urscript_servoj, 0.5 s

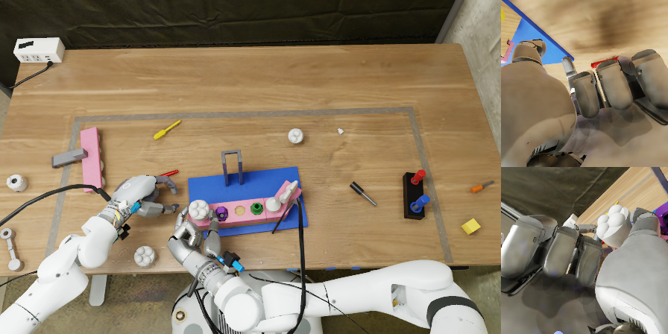R joints -16 -35 -99 -124 -142 21 53, 424 105 112, 98 -19 0, -19 -98 -2, 46, tips -68 -137 229, -65 -196 230, -31 -146 129, -10 -149 126, 9 -156 117. L joints 59 64 30 -110 4 8 0, 485 177 41, 0 -54 -84, 99 14 -9, 28, tips -51 146 218, -50 184 219, -20 149 122, 1 151 118, 20 157 110. Camera 107 0 1036, 42 -2 -91, -6 -100 0
servoj([-0.2871, -0.6104, -1.7199, -2.1694, -2.4706, 0.3586, 0.9275]) # right
rq_move(132) # right
set_thumb([-0.068, -0.137, 0.229]) # right
set_index([-0.065, -0.196, 0.230]) # right
set_middle([-0.031, -0.146, 0.129]) # right
set_ring([-0.010, -0.149, 0.126]) # right
set_little([0.009, -0.156, 0.117]) # right
servoj([1.0278, 1.1150, 0.5168, -1.9216, 0.0703, 0.1417, -0.0029]) # left
rq_move(180) # left
set_thumb([-0.051, 0.146, 0.218]) # left
set_index([-0.050, 0.184, 0.219]) # left
set_middle([-0.020, 0.149, 0.122]) # left
set_ring([0.001, 0.151, 0.118]) # left
set_little([0.020, 0.157, 0.110]) # left

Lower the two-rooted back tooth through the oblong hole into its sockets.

servoj([-0.2958, -0.6066, -1.7284, -2.1404, -2.4865, 0.3358, 0.9170]) # right
rq_move(255) # right
rq_move(174) # left
set_thumb([-0.051, 0.147, 0.218]) # left
set_index([-0.050, 0.183, 0.219]) # left
